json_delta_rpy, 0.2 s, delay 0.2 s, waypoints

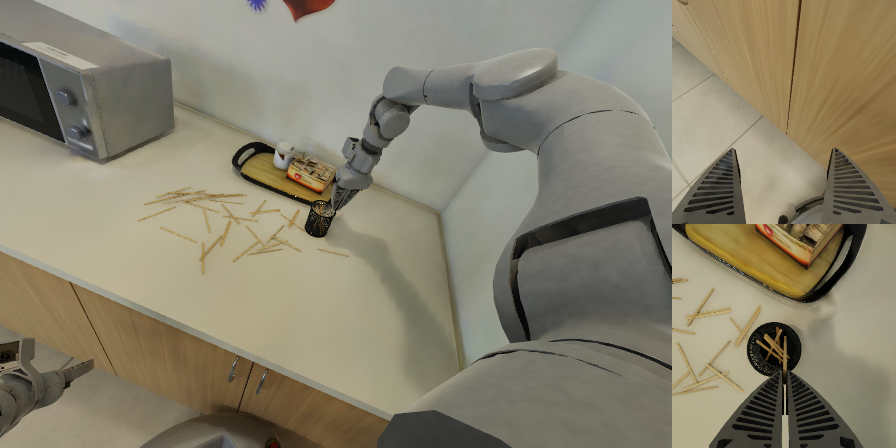R 591 -482 145, 18 -4 -98, -16 -99 1, 3. L 454 224 -177, 53 -2 -85, -2 -100 1, 119. Base. Head -33 45. Camera 60 -10 640, 57 -54 -62, -45 -84 32

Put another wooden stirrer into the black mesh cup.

{"right": {"position": {"x": 0.1, "y": -0.8, "z": -4.2}, "rotation": {"roll": -0.1, "pitch": 0.3, "yaw": -0.2}, "grip": 0.00}, "left": {"position": {"x": -0.2, "y": 0.1, "z": 0.4}}, "base": {"forward": -0.1, "left": 0.1, "turn_left": -0.1}, "head": {"pan": 0.0, "tilt": -0.4}}
